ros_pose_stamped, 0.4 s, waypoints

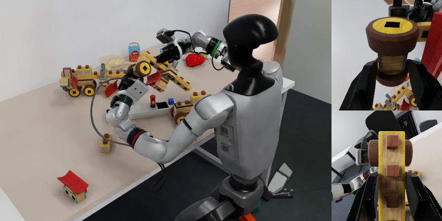R 332 76 260, -8 99 -11, 86 2 -50, 31. L 326 163 242, 48 -78 41, -40 -61 -69, 37. Camera -525 738 754, 65 -54 -54, -64 -77 -1
right_pose: {position: {x: 0.3325, y: 0.0764, z: 0.2598}, orientation: {x: -0.630, y: -0.396, z: -0.308, w: 0.593}}
right_gripper: {position: 0.0313}
left_pose: {position: {x: 0.3258, y: 0.1633, z: 0.2424}, orientation: {x: 0.321, y: -0.438, z: 0.837, w: 0.071}}
left_gripper: {position: 0.0374}

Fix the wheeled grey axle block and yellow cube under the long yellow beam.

right_pose: {position: {x: 0.3278, y: 0.0807, z: 0.2552}, orientation: {x: -0.632, y: -0.396, z: -0.303, w: 0.593}}
right_gripper: {position: 0.0171}
left_pose: {position: {x: 0.3252, y: 0.1619, z: 0.2445}, orientation: {x: 0.322, y: -0.439, z: 0.836, w: 0.070}}
left_gripper: {position: 0.0543}
